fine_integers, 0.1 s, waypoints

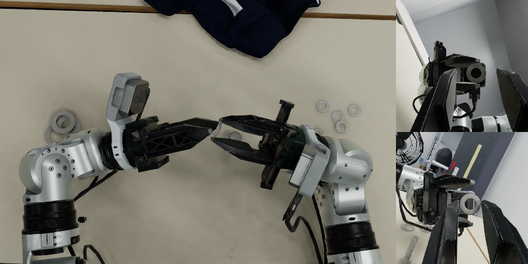R 308 -22 160, 20 91 37, 85 -35 40, 18. L 312 0 158, 14 -92 35, -29 30 91, 35. Camera 241 10 683, 13 0 -99, -3 -100 0
30848,-2247,16038,-8961,-11336,-19147,1827,31185,-3,15825,12158,-544,3431,3517

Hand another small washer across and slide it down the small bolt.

30798,-2194,16377,-8806,-11385,-19236,0,30918,-285,16353,11946,-655,3308,3558
